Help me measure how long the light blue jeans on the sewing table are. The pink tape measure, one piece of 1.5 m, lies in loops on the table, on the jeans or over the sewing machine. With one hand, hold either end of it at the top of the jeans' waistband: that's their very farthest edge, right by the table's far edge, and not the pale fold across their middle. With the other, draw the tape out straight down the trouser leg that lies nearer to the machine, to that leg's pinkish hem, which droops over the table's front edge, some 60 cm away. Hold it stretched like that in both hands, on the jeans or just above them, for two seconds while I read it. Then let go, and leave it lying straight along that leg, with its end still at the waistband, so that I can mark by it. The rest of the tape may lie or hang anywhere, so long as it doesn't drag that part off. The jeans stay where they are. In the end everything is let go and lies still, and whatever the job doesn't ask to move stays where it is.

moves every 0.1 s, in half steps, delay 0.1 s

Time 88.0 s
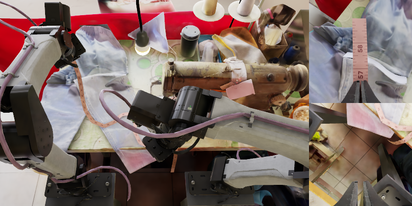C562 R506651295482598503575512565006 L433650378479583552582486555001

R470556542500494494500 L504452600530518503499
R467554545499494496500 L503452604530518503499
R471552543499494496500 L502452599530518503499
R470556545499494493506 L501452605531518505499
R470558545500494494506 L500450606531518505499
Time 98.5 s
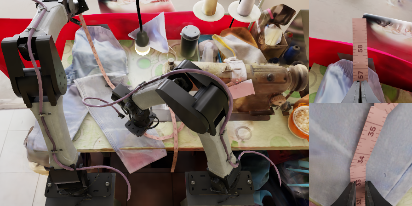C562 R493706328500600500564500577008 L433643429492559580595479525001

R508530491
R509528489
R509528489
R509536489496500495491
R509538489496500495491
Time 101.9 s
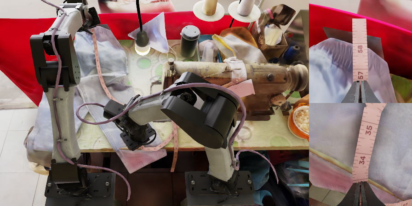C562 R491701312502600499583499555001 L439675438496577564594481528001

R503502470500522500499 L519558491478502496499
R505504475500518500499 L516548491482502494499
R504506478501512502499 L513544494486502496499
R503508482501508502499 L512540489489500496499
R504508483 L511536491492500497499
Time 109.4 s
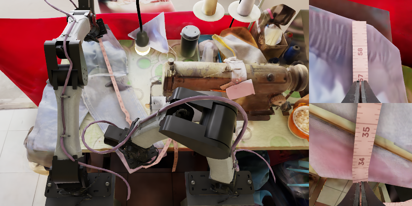C562 R494707300501600502589498546001 L443690438500583555594481528001

hold
hold
hold
hold
hold
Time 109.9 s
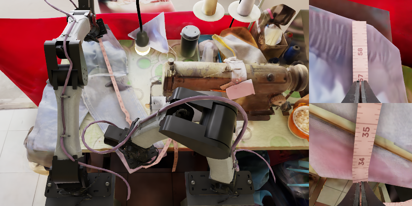C562 R494707300501600502589498546001 L443690438500583555594481528001

hold
hold
hold
hold
hold
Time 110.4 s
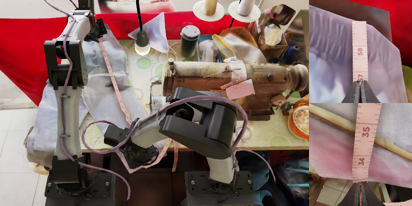C562 R494707300501600502589498546001 L443690438500583555594481528001

hold
hold
R498502504 L500500503
R496506511 L498502501
R494508518 L500504503
R491510523 L501508502
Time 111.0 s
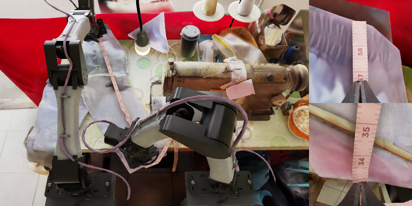C562 R494707300501600501589498546001 L442690438500583555594481529001

R487508522 L501508502
R483504517 L502512499
R485502516505500503514 L503514497
R486502515505500503513 L502514496
R486504515505500503525 L503516495
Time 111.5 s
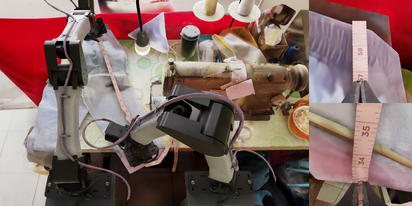C562 R495708299504600496589498546013 L441688441498580560594481529001

R478502527512500508515 L511528480489504496499
R474500531516500510508 L520534472483506496499
R472498529515502511500 L522534470483506496499
R477498525512502508500 L522534470483506496499
R482498519510502505500 L517530474486504496499
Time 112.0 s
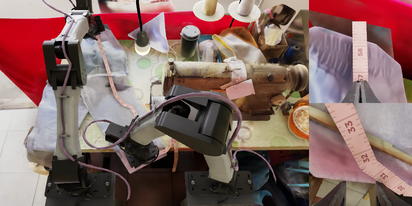C562 R494709301502600499589499546027 L440688441497580560594481530001

R486498512505500503500 L513526481489504496499
R492498507 L511516488493502498499
R497498503 L507506496
L506504500
L504504502
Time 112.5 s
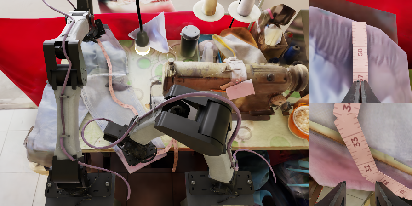C562 R492709302500600501589499546027 L441691438499583556594482530001

R502480499
R502462499
R506442498 L498502501500500500514
R507424499 L498502501500500500511
R517420498 L498502501500500500523
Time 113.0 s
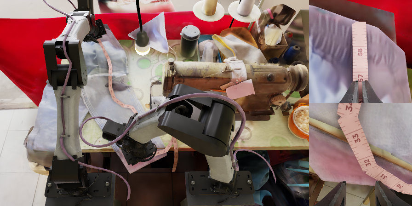C562 R492703303500600501589499546027 L441691438499583556594482529012

R531426497 L498502501500500500515
R547434496 L498502501500500500513
R558440497 L498502501500500500505
R567444495 L500482494
R574448491498498494500 L499464487
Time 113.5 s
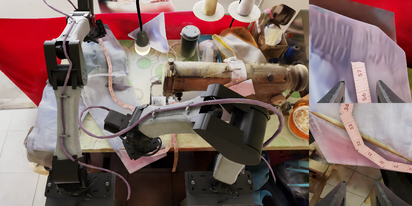C562 R496690304498600503589501546027 L441691438499583556594482529030

R576452490498498494500 L495440473
R576454490498498494500 L490414461
R572458491496498493500 L478396450
R569460491496496493500 L468382454
R559470488496496493500 L463388461508500501500
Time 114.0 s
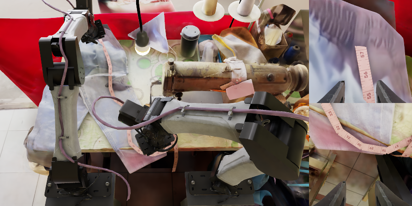C562 R506680304498600503589501545027 L442685431500585552594482529030

R550478488495496494500 L449394460508500501500
R545484488495496494500 L442402455507500502500
R540488489496498495500 L444410451
R532492488 L457422460
R522496489 L465426466507502502500
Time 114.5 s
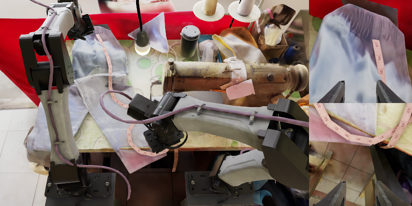C562 R512676304499600503589500546027 L432672424499585553594482530030

R518500490 L472434468506502500500
R516502491 L474438467
R515502493 L472438471
R513502491 L474440473507500502500
R512500492 L477442477507502502500
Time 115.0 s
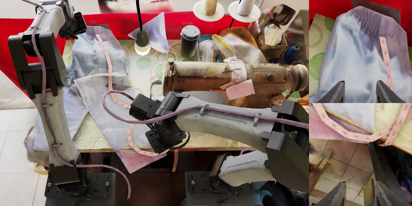C562 R513676304500600502589499546027 L429668420500585553594481530030

R506498495 L480446477507502502500
L483446480507502502500
L482446479506500500500
L482446479
L484450482507500502500
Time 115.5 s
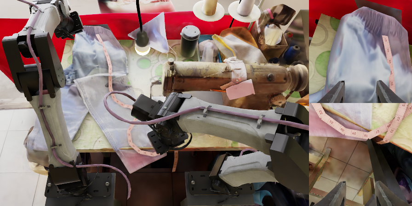C562 R514675303500600502589499546027 L427665418500585553594481529030

L487452485507500502500
L489456488507500502500
L491458489507500502500
L491458489507500502500
L491458489507500502500
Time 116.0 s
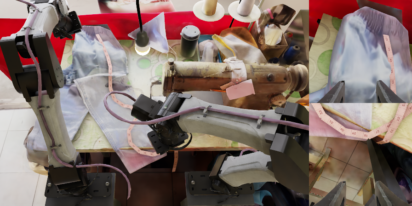C562 R514676303500600502589499546027 L426664417500585553594481529030

L491460492507500502500
L495472497
L499492498
L502508499
L502512499
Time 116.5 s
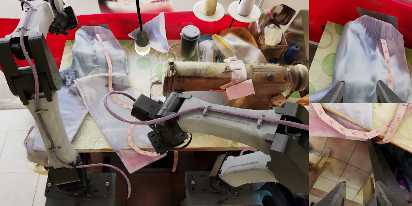C562 R514676303500600502589499546027 L425658416499582557594481529030

L502510499
L501508502
L501508502
L501506502
L501506502
L501506502
L501506502
L501506502
L501506502
L501506502
L501506502
L501506502
L500506500
L501506502
R478514514499506498500 L524524503494498502493
R457526527499512498500 L548540503490498506493
R456524528500512500500 L544538502490496506500
